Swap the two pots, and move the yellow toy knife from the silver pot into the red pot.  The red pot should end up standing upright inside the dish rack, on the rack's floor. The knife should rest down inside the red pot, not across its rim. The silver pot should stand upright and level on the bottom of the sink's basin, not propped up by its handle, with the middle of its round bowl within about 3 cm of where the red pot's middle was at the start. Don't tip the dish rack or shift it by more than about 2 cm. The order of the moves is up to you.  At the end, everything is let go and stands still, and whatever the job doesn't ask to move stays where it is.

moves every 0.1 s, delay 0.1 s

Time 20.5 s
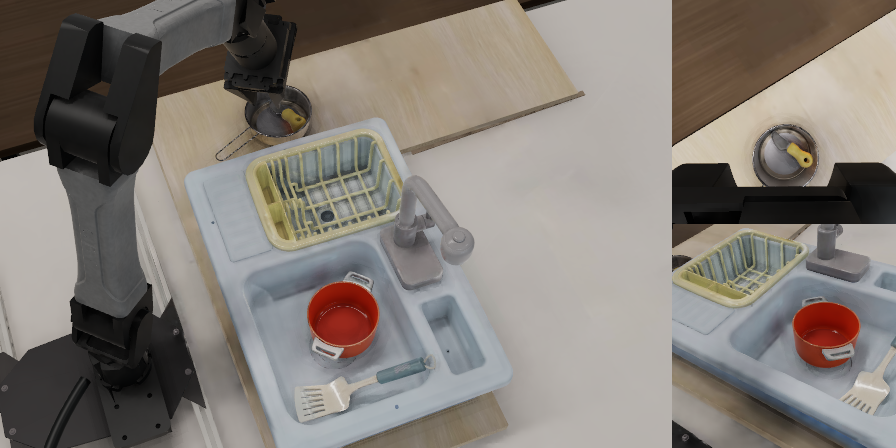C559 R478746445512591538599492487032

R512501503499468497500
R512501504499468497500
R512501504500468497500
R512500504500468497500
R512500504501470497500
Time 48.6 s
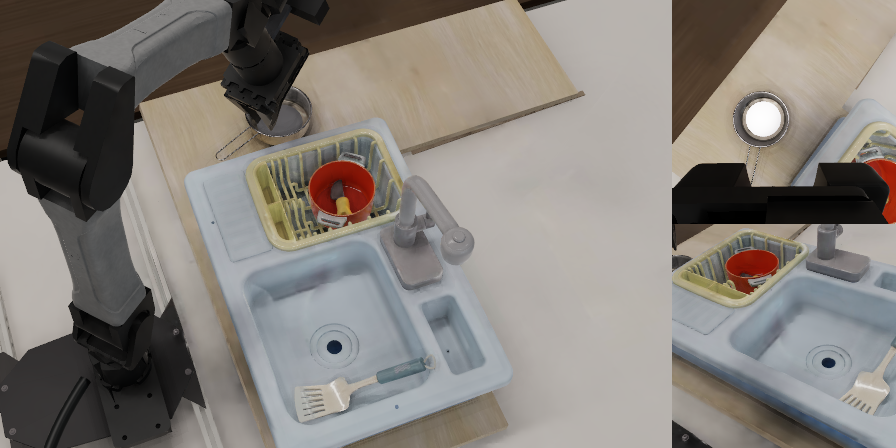C559 R474739430521594526581499442019

R488510519501512500500
R491508518502510499500
R492508516502509500500
R492508514501507500500
R493508512501506500500
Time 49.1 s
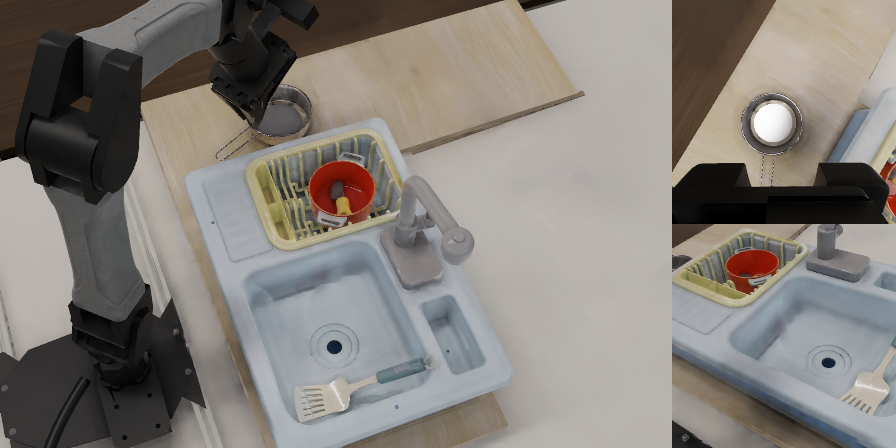C559 R471742434523594525575499434019

R493508511501505500500
R492507510501505500500
R492508509500505500500
R492509508500504500500
R493508507500503500500
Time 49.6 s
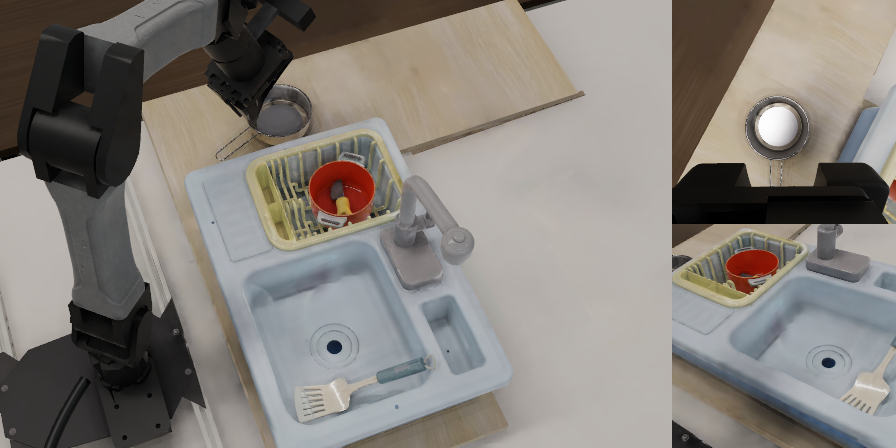C559 R470744437525594525572500431019

R495506505
R495506503
R496506502
R496506502
R496505503
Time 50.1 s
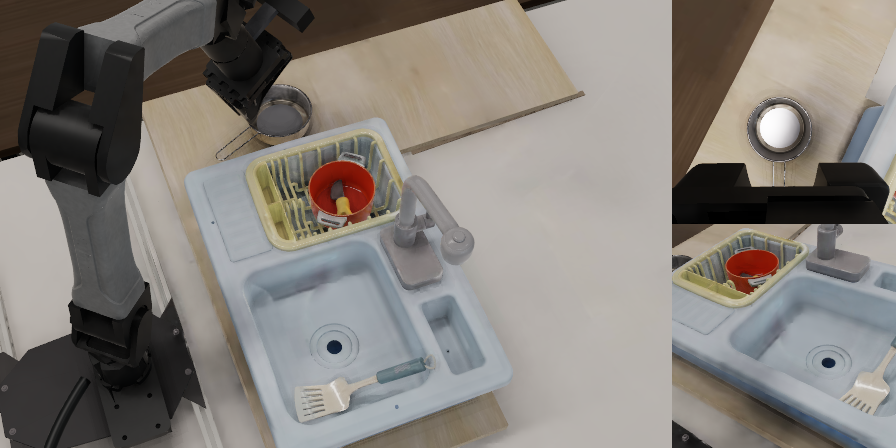C559 R469745438525593525571500430019

R496505502
R498502501
R499500501
hold
hold
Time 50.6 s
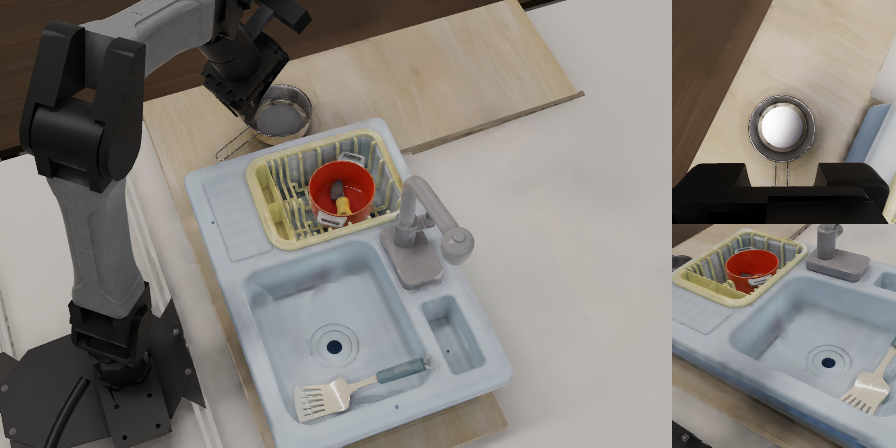C559 R468746438525594525571500429019

R500510499500500500515
R500519498500501500515
R499519495498501501507
R499519494497501501500
R500516498
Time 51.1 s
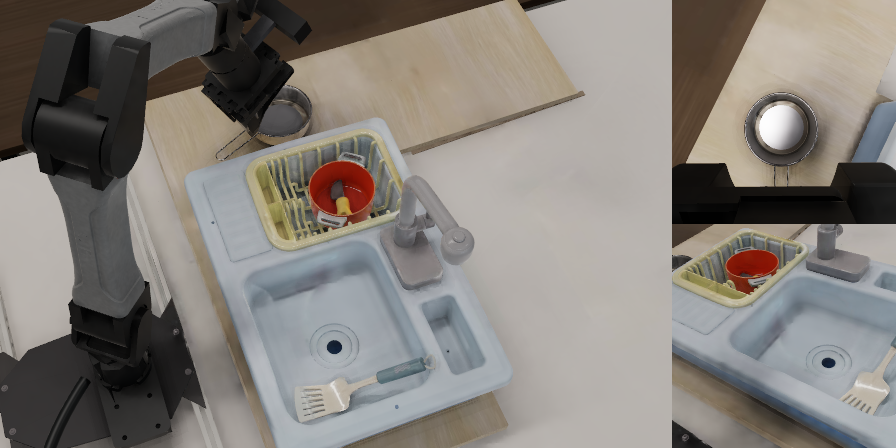C559 R468752437525594524570500429034

R500514499
R500511498
R500509498
R500508499
R500509498
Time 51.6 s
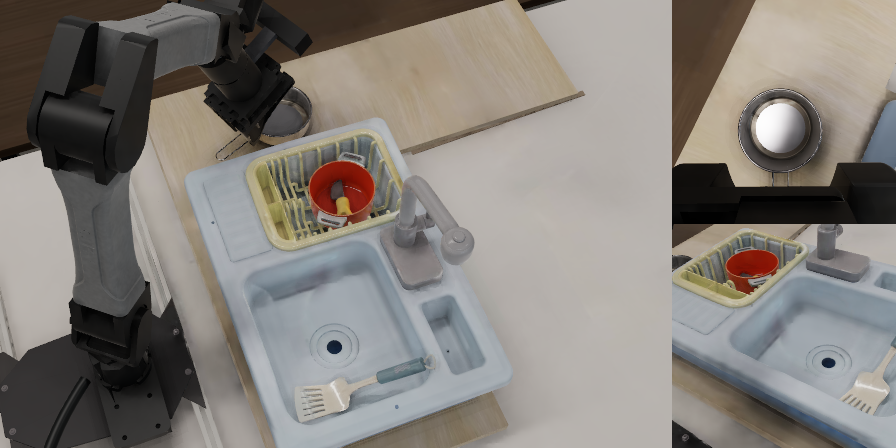C559 R468756438526594525570500428034

R500509498
R500506500
R501503503
R501501504
R501499504
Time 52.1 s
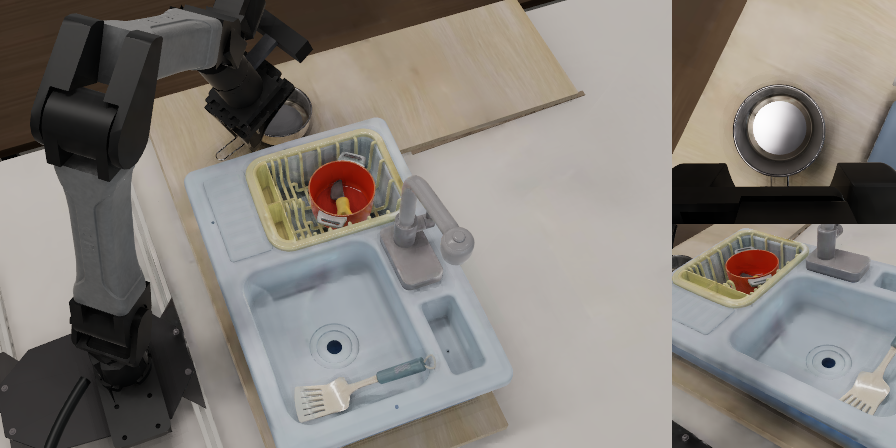C559 R468759437525594523570499428034

R502497505
R502496505
R502496505
R502496505
R502496505
R502496505
R502496505
R501496504
R501497503
R500498501
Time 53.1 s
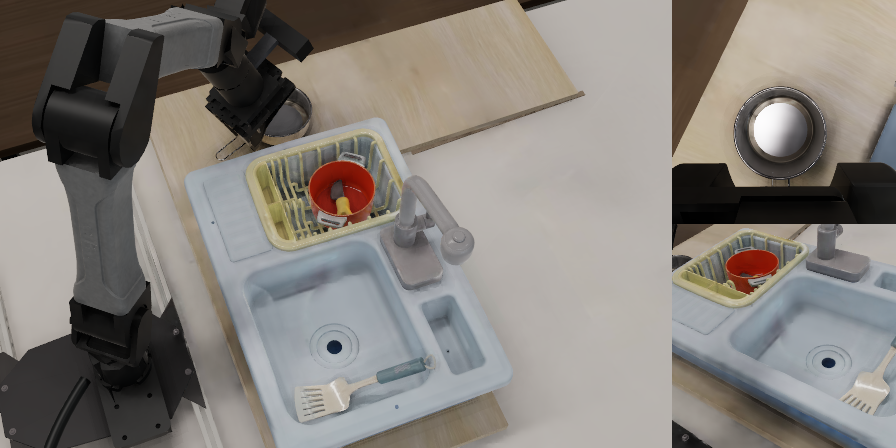C559 R469759438525594524570499428034

R500499501
hold
hold
R500500500500500500466
R500500500500500500466
R500500500500500500480
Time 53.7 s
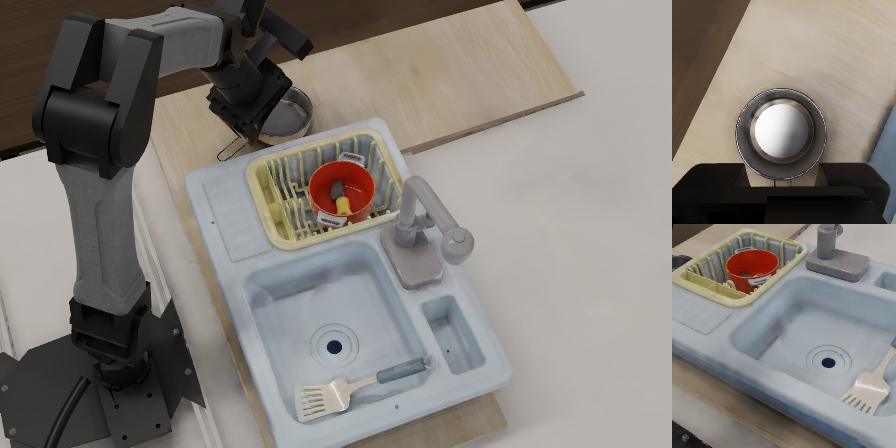C559 R469758438525594524570499428017

R500500500500500500484
R500500500500500500484
R500500500500500500484
R501483503
R502467507
R504447507
R505435506504500499490
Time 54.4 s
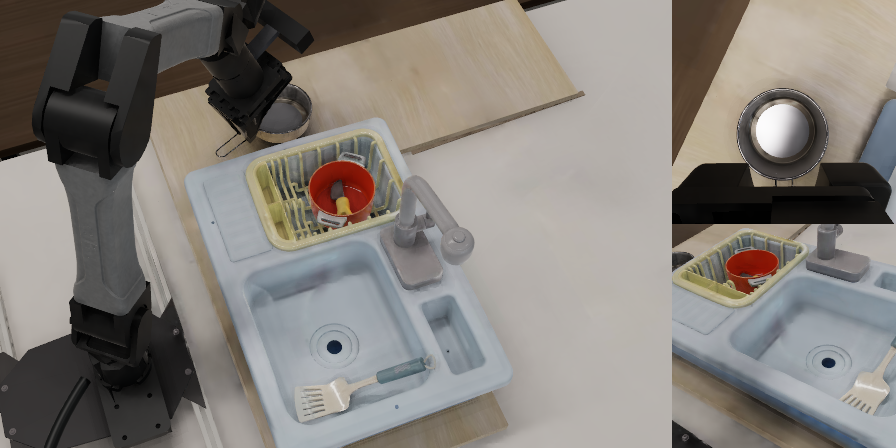C559 R469751438524595520570498428017

R507431490505497499490
R510428479507495498490
R511443468507492498490
R512461463506491499490
R509477458503489500490
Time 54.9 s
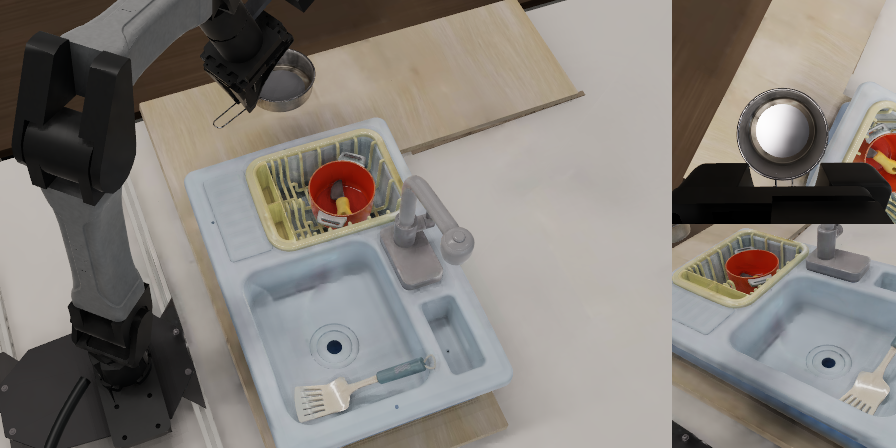C559 R472729431526593525572499431017

R502492460499490502490
R500499458499489502490
R500501456500489502490
R501500450500488502490
R501498461501490501490
